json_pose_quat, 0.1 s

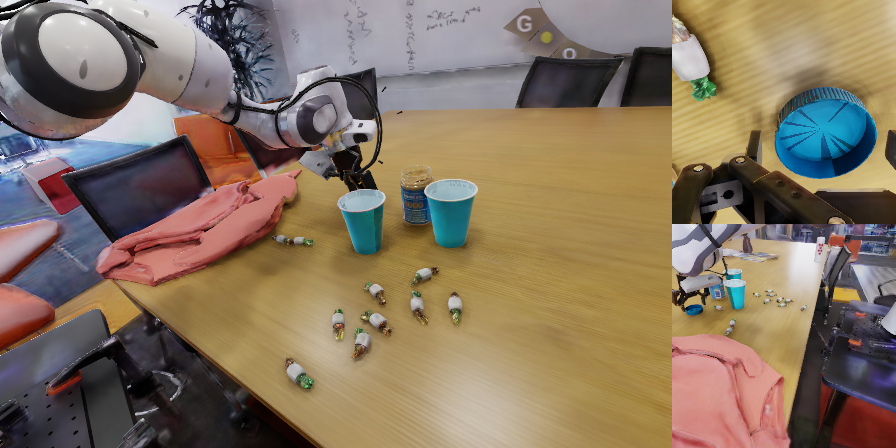R 813 148 21, 21 -6 -98, 25 97 -1, 88. Camera 281 -424 415, 52 69 -50, 73 -66 -17
{"arm": {"position": [0.813, 0.148, 0.021], "rotation": [0.107, 0.125, 0.986, -0.017], "gripper": 0.088}}

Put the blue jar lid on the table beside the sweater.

{"arm": {"position": [0.817, 0.148, 0.010], "rotation": [0.114, 0.129, 0.985, -0.015]}}
